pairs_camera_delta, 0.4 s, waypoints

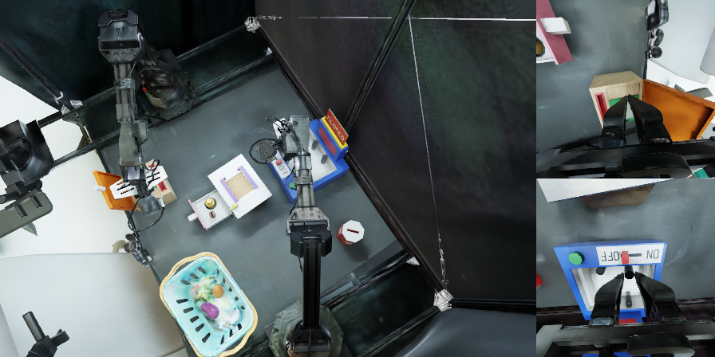R 63 -78 1177, -11 35 93, -48 -84 26, 18. L -375 47 1105, -15 45 88, -85 39 -34, 0. Camera 1193, 0 -30 -95

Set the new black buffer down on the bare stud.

R: position x=+2 y=+4 z=+13 rotation rx=-0.2 ry=+0.1 rz=+0.1 grip=-7 | L: position x=+1 y=+0 z=+0 rotation rx=+0.1 ry=-0.1 rz=-0.1
